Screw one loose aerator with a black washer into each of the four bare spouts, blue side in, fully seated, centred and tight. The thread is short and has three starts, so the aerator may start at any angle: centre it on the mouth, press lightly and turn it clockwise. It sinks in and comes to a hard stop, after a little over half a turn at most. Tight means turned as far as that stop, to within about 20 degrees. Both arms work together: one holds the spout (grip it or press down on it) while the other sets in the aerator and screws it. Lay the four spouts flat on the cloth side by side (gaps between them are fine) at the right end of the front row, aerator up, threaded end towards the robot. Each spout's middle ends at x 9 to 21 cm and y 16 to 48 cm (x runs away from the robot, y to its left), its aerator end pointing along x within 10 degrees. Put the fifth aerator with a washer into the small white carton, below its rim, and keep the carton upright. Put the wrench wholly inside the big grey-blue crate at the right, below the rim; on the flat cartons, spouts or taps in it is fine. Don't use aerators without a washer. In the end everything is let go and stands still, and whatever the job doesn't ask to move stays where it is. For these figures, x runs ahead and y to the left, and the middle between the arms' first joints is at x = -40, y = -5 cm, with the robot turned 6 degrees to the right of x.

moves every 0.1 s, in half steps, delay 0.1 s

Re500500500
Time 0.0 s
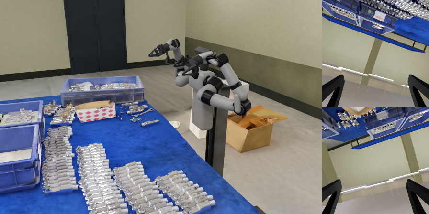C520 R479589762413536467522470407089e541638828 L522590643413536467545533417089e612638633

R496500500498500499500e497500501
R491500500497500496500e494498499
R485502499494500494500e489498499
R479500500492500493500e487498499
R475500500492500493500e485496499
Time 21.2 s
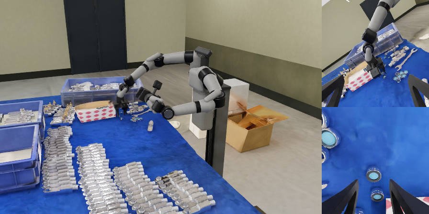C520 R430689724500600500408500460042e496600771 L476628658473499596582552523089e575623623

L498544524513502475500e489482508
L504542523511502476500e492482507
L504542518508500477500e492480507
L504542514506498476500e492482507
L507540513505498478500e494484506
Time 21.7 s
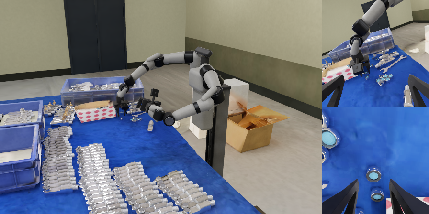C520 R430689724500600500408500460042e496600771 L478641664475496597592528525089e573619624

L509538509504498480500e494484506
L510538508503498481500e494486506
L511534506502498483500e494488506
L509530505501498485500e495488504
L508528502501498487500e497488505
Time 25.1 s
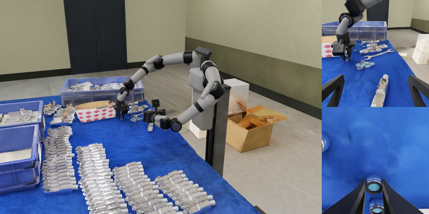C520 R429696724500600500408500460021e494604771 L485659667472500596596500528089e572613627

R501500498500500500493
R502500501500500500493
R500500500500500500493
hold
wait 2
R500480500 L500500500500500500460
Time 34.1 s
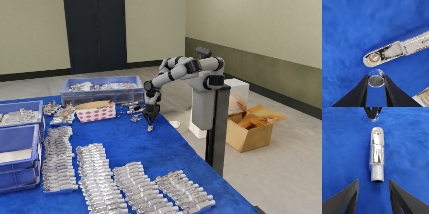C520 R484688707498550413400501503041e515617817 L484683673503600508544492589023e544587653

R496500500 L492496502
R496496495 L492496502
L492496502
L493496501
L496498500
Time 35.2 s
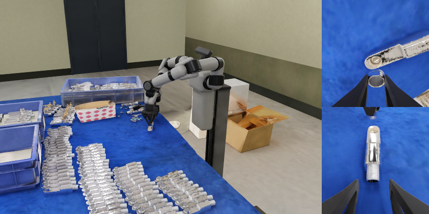C520 R483689706497550414400500504041e513617816 L482683673501600508543492590023e544587653

R504522463 L497528501
R499514481502500501460 L500518500
R499506493502500501460 L501510498
R499502502502500501474 L502504496
R498504504502500501481 L502504496
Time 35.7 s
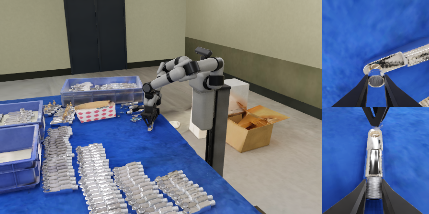C520 R483692700497550413400501504020e510623812 L480686674501600509543491590022e542589653

R498504504502500501481 L504504497
R499502502502500501481 L502504496
L504504497
L504504497
hold
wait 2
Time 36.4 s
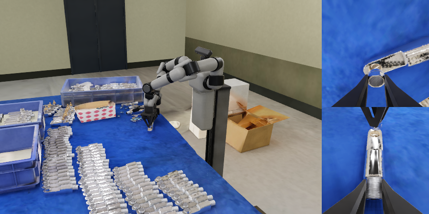C520 R483692700497550413400501504020e510623812 L481686674502600509543491590022e542590653

hold
L501508498501500498504
L504516497
L503518499
L502514501
L497512501
L497512501
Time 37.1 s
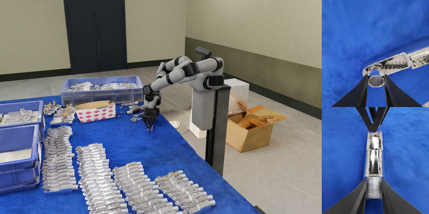C520 R483692700497550413400501504020e510623812 L481690673502600510543490590023e541591653

L499508502
hold
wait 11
L500504500499516502500
L499504502501530503500
L499504497501550507500
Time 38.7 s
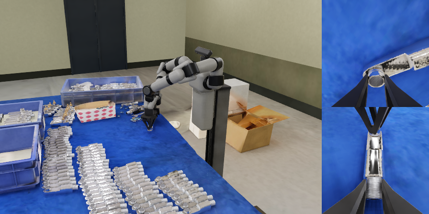C520 R483692700496550414400500505020e510623812 L481690674502600509549491587023e541591653

L500504496501562507500
L502504496501566507500
L502502496499566506500
L502502496501568507500
L502500496501568507500
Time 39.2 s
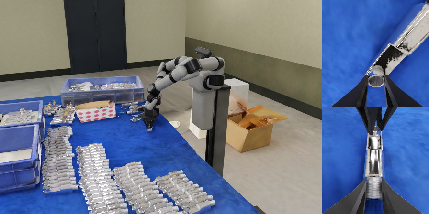C520 R482692700496550414400500505020e510623812 L481691674501600508589496546023e545587654

L500500496499566506500
L501500494499566506500
L503500495499566506500
L503500495499566506500
L501502494499566506500
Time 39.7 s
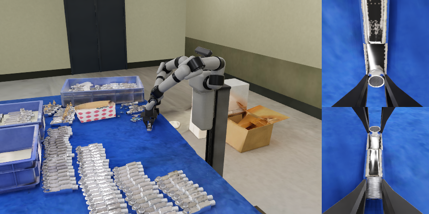C520 R482692700495550414400500505020e510623812 L481691674499600508599502485023e548584653

L500502496500566504500
L500502496500564504500
L497502496501564507500
L497502496500566509500
L497502496498566508500
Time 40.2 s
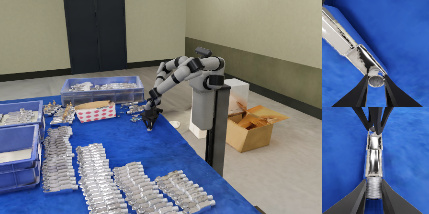C520 R482692700496550414400500505020e510623812 L481691674498600510571508430023e547586653

L496502498499566506500
L498502499499568506500
L498502499499568506500
L500502500499566506500
L500502500499566506500
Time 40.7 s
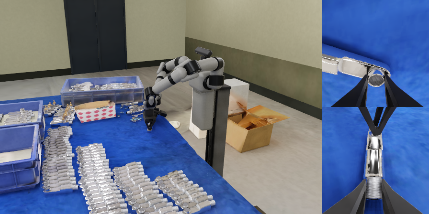C520 R482692700496550414400500505020e510623812 L481691673498599511517511402023e543589654

L500502500499568506500
L499502497498568508500
L499500497498566508500
L499500497499552506500
L499500497499538506500
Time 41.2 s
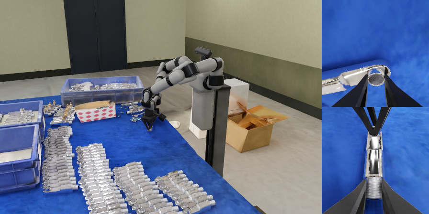C520 R483692700496550413400500505020e510623812 L481691674499599512458510410022e541592653

L496500498500520504500e506512485
L497500496499506502500e506510485
hold
hold
hold
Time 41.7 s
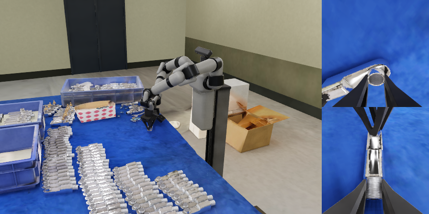C520 R483692700496550413400500505020e510623812 L481691674500599512447510416021e541594652

R499500502500500500521 L497500501501500503527
R499500502500500500521 L499500502501500503527
R500500500500500500518 L496500498499500502517
L496496495
L497498496
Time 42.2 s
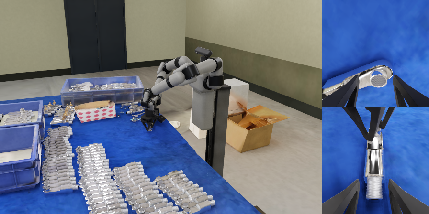C520 R483692700496550414400500504039e510622813 L481692674500599513446510416047e541594651

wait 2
R499484513 L498480499
R499468527 L498460499499496502500
R490458547508480507500 L498456504496474503500
R479450555515462510500 L500462512496454503500e523482487
R461460554520452518500 L505480516496446503500e521484491
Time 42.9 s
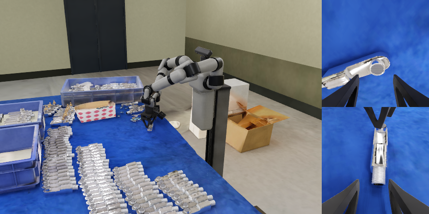C520 R484688707505554416400501494039e513616815 L480686675496599510458508410047e543590651

R453474547523448520500 L505488512496440503500
R461480542523444517500 L506496510494438503500
R466478534521442516500 L498490512493440505500
R461478533522442519500 L499490515493440505500
R463480534519442520500 L501492514493438505500
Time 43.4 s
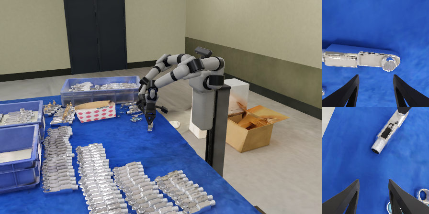C520 R475683720533573440415495447039e511610813 L480684679490599502511503401047e548585652

R466480534516440520500 L504494514494440503500
R465480535515442522500 L502494513495440504500
R463480534514442524500 L504496514495438504500
R462480536512440525500 L506498515494438503500
R462482536508440527500 L505498516494440503500
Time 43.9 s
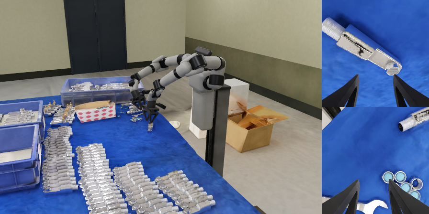C520 R466679732542587474456494410039e505612807 L480683682488599490564500423047e550581654

R463484534505442528500 L506498519495442502500
R463484534502442529500e483488472 L508498527495442502500
R460484535500442530500e486480472 L503496527494442503500
R460478535499442531500 L505498528496446503500
R461478533497442530500 L506502526496450503500
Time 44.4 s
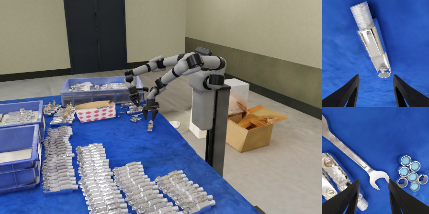C520 R457677742527596496510493401039e501612802 L481681684493597479595500470047e547581658

R460482535495444529500 L506506522497464501500
R462486536496446528500e492496489 L503506520500476500500
R470506529499454522500e494510494 L499502511501488503500
R475512521497462519500 L495502504
R489526503495478509500 L498502504
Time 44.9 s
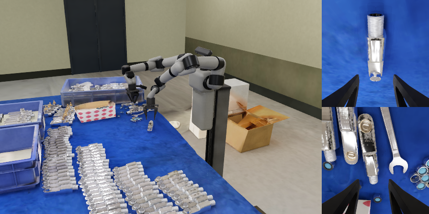C520 R448675752503600501553500415039e499612800 L482682687498597476600500494047e542583661

R498538504498486504500e502512505 L498502504
R501520503 L498502504
R504506497 L498502504
R497494496 L500502504
R496492495
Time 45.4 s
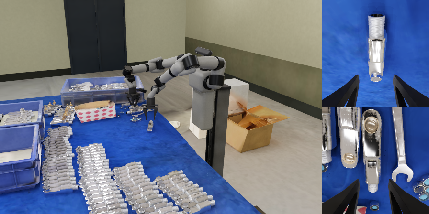C520 R448681753502600501560500420039e499614801 L482682688498597476600501495047e542583661

R496492495
R496492495
R499496497
hold
hold
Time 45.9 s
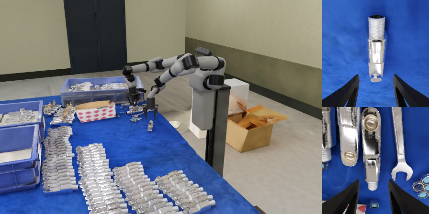C520 R448681752501600500560500420039e499614801 L482682688498597476600501494047e541583661

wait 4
R492516498 L500516500
R488532498 L501532503
R496546495 L501542503
R503552499503496495500 L501544498
R504542500 L501538494
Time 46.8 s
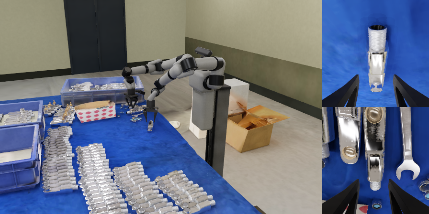C520 R445685752499600500560501420040e498618800 L482688689498597477600501495047e539586661

R504534500 L500532496
R505528498 L498518495
R507530499 L498510495
R506520497 L497502494
R505512498e500492500 L497502494
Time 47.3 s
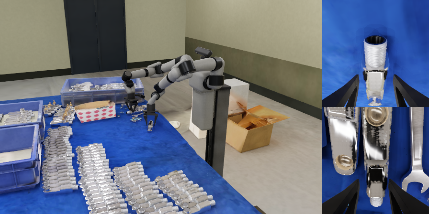C520 R445692752499600501560501420040e497623799 L483693690498597477600500495047e536590660

R505506496498500499461e500486500 L497502494498502499460
R504502497500500500461 L498500495498502499460
R501500503500500500473 L501500498498500499467
R502500501501500498473 L501500498500500500472
R502502501501500498473 L503500499500500500472
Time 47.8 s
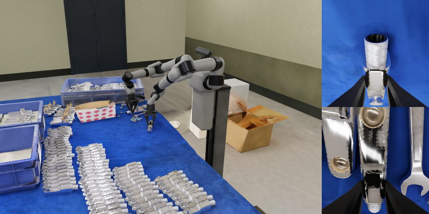C520 R445693752500600500560500420028e498622799 L482693689498597476600501495028e536590660

L503500499498500499472
hold
hold
hold
hold
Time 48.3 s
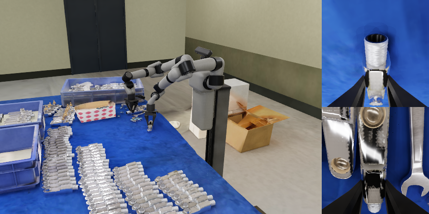C520 R445693752500600500560500420028e498621799 L482693689498597476600501494028e537590660

hold
R500480500 L501486498
R500460500 L501472498
R505428487499512502490 L501448487502504501490
R509414480501526503490 L498430478504508502490
R512430461499548506490 L499442431501516503490
R512456445500562509490 L501462394500528504490
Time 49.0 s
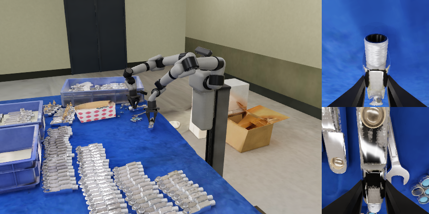C520 R450683748503600501550499413028e500608797 L484685686498597477599499488028e543584659

R526478444500566504490 L518482368499530502490
R535486441501564503490 L516484367501530503490
R536486442501564503490 L510482373502532505490
R536488442499566502490 L504480368501532507490
R539492442500566500490 L508480365501532507490
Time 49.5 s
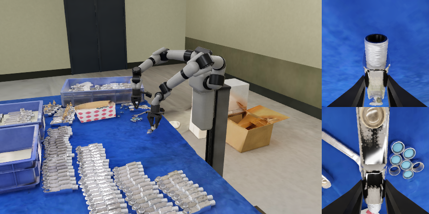C520 R457679733500600500492500400028e506594797 L489683656492597478591498458028e561579649

R540496444500564500490 L511482369502532505490
R540496440500564500490 L514486371503532504490
R546498434500562500490 L514488371503532504490
R546502434500562500490 L517492374503532504490
R548504433498562499490 L514490375503532504490
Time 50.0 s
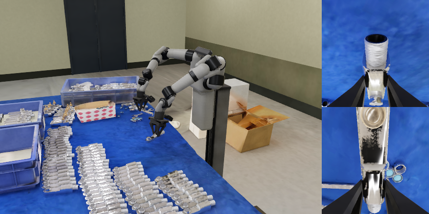C520 R466678719500600501435501424028e505592792 L493681622484597482573499431028e569582643

R547506435498562499490 L515490378504532502490
R544504428497562501490 L517492377504532502490
R547508430498562499490e456554423 L517500391502530501490
R553514433499560497490e452586421 L512506408502528501490
R542520441499554497490 L502530451504518500490
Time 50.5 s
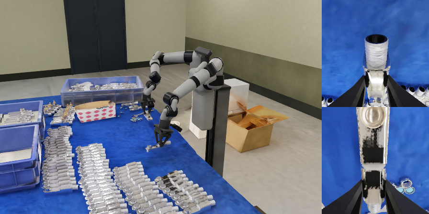C520 R476679703499600500404499473028e496600776 L498679590478597486550499413028e563590639

R538530448500550496490 L500550479504508500490
R532550472501532494490 L494554503505504503490e496536482
R515552481501522498490e500510466 L489546508e502530483
R507544488501510498490e505484478 L501528498
R499524497 L511518488
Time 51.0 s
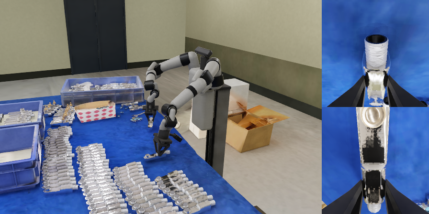C520 R484691695502600502400502504028e491615764 L497692587478597492543502410028e558600636

R495506493 L506510489
R499514497e506476494 L499508493
R501512498e506474494 L499504493
L499498493
R497494496 L501500494
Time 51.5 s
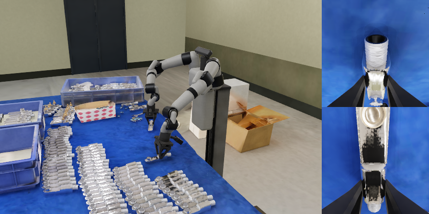C520 R483693695500600501400500503028e492612762 L497693586477597491543502410028e558601635

L501500494e508504493
L501498494
L507498495
L506498497
hold
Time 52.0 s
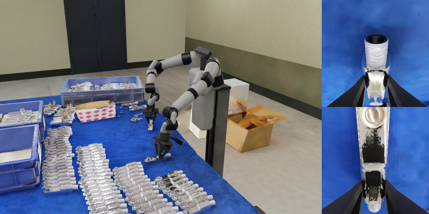C520 R483692694500600501400500503028e492611762 L497693585476597490544501410028e559602635

hold
hold
L495498502
L495498502
hold
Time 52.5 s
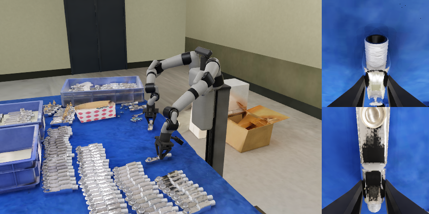C520 R483692694500600501400500503028e492611762 L498693585477597490544501410028e559602634

hold
hold
R502500501500500500515 L499500502500500500517
R500500500500500500515 L499500502500500500517
R500500500500500500514 L499502502500500500516
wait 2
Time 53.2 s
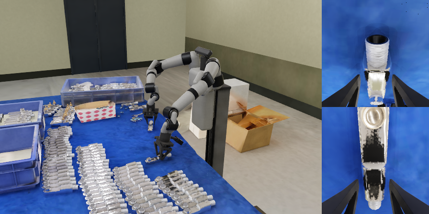C520 R483692694500600501400500504042e492611762 L498693585477597490544501410044e559601634

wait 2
R501482503 L500480500
R501462503 L500460500
R484444521e515434522 L500426509502492496500
R467438543e523418540 L502402517505484496500
R435460581 L501418548512466495500e530454507
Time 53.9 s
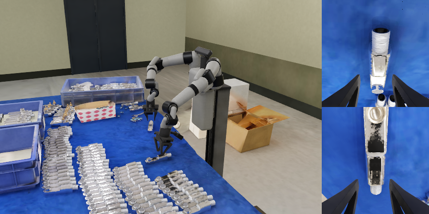C520 R482684696502600501400502503042e494604764 L498684587480598491547501412044e561597635

R423486599498500504500 L501444573516450491500e533460507
R423504615 L506462585521444487500
R425500612500498500500e536458568 L509470583519444486500
R423492603e537462557 L505468578521444487500
R419492606 L497462580525446488500
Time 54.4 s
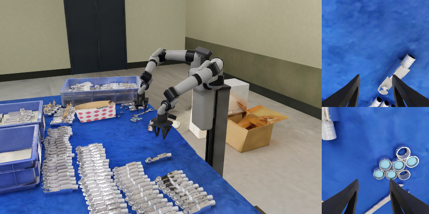C520 R464681720501600500400501501042e500593781 L499673607494600501582506443044e567588638

R419494610 L495468579534452489500
R425498612500500500500 L495476579542458489500
R426498610 L492482573546462491500
R426498610502498501500 L489486574550466491500
R426502610 L487490573554470493500
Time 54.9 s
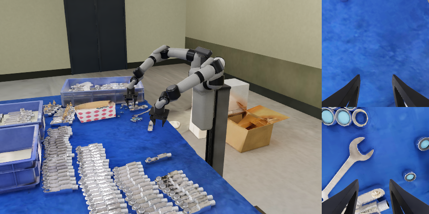C520 R443679747500600499400500500042e506590791 L496665629497594535598510481044e572585639

R430506610 L487492570557474495500
R431508608 L487494566559476496500
R429504605499498497500 L486498563559478496500
R449522577 L485500560559480496500
R470546554 L483498559560482499500
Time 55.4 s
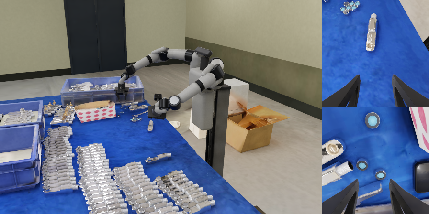C520 R424679774499600500400499499042e505594794 L491661648488564576599510507044e572592634

R493558517 L483498557562484500500
R501552498 L483500557561484501500
R499528493 L484502550555486503500
R497508496 L485500544553488504500
R496500500 L487500532539490503500
